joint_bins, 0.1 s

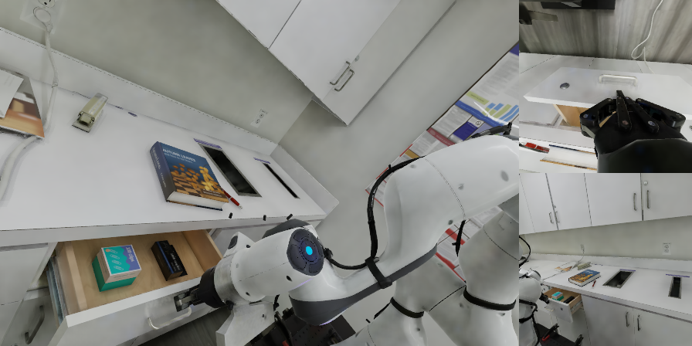R joints 74 24 -25 -140 -44 165 93, 349 357 -70, 35 -11 -93, 1 99 -12, 0. Camera 167 750 404, 48 -83 -30, -59 -56 58

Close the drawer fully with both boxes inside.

133 137 118 134 122 134 134 0
